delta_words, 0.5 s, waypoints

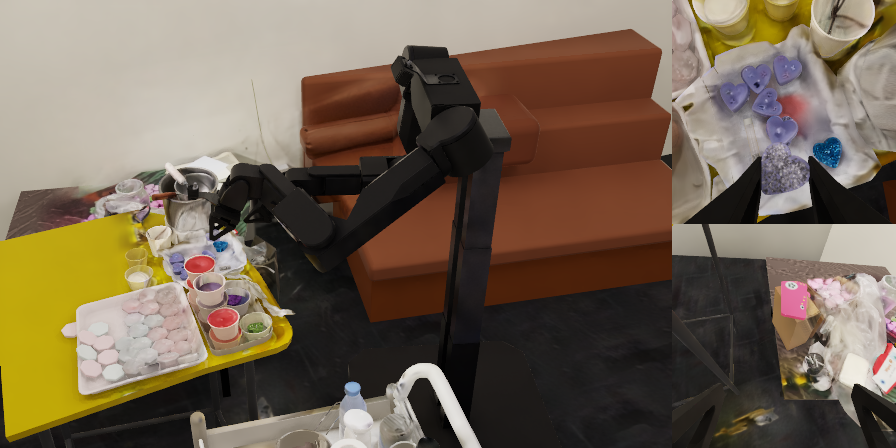R -259 1274 1942, -83 56 2, -7 -13 99, 99. L -301 1116 1596, -46 89 -1, -5 -1 100, 34. Base. Camera 1216, 0 56 83, 100 0 0

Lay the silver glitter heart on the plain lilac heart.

R right 0 tipaway 0 L left 6 down 18 near 2 tipnear 2 tipleft 1 close 11 B500500500
